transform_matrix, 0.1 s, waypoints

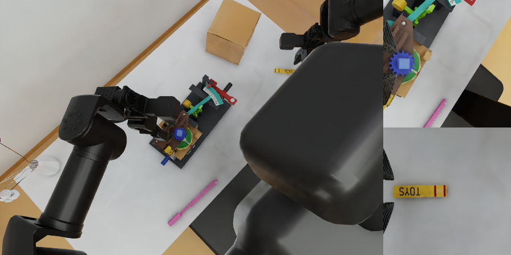R 167 -494 47, 0 0 -100, 66 -76 0, 29. L 293 52 259, -38 -25 -89, -59 80 2, 27. Camera 140 119 1049, 14 -14 -98, -70 -71 0
right matrix: 0.755 0.655 0.001 0.167 0.655 -0.755 0.002 -0.494 0.002 -0.001 -1.000 0.047; gripper: 0.029
left matrix: -0.708 -0.594 -0.380 0.293 -0.538 0.804 -0.254 0.052 0.457 0.025 -0.889 0.259; gripper: 0.027

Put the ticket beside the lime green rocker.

right matrix: 0.746 0.666 0.002 0.167 0.666 -0.746 -0.004 -0.494 -0.001 0.004 -1.000 0.039
left matrix: -0.704 -0.601 -0.378 0.293 -0.541 0.799 -0.262 0.052 0.459 0.020 -0.888 0.260
